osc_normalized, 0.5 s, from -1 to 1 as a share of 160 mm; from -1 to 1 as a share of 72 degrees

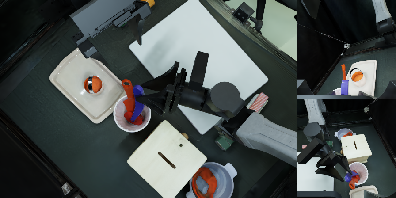R 66 -123 299, 16 75 -64, 98 -20 0, 73. L 83 -55 142, 41 -91 -4, -81 -34 -48, 44. Camera 149 20 757, -10 -9 -99, -66 75 0

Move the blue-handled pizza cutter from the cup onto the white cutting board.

[0.000, 0.000, 0.000, 0.000, 0.000, 0.000, -0.98, 0.020, -0.027, -0.006, -0.002, -0.001, 0.001, -0.23]
